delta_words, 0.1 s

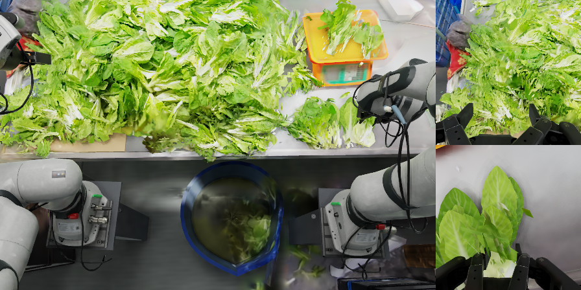R 567 1167 468, -2 100 -8, 96 0 -26, 43. L -523 814 515, 3 89 45, 100 -1 -5, 89. Camera 1193, 0 95 31, 100 0 0

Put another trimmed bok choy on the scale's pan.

R left 2 down 15 away 4 tipaway 0 close 1
